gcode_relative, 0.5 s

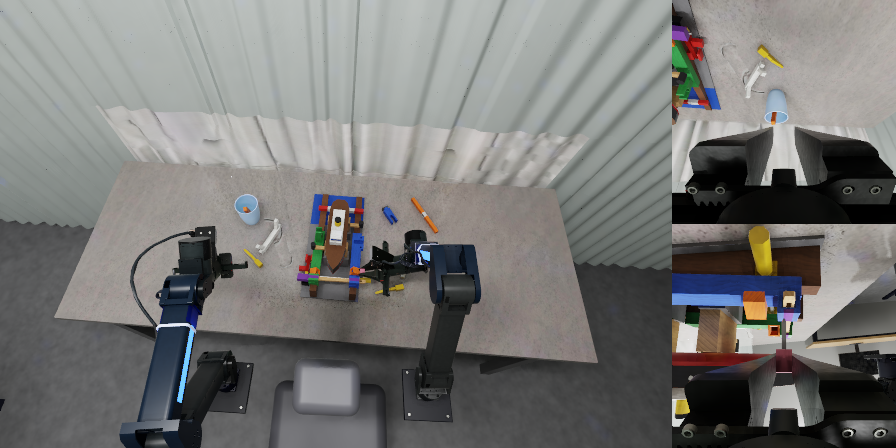R 315 -91 132, -3 87 -49, -100 2 9, 14. L 261 291 309, 58 11 -81, -13 99 4, 22. Camera -82 -27 1173, 47 2 -88, 4 -100 0

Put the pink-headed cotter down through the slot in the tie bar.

T1 G91 G1 X0.5 Y-0.1 Z-0.2 A0.0 B0.0 C0.0 S0.0
T2 G91 G1 X-2.8 Y0.2 Z1.0 A-0.2 B0.3 C0.1 S22.6
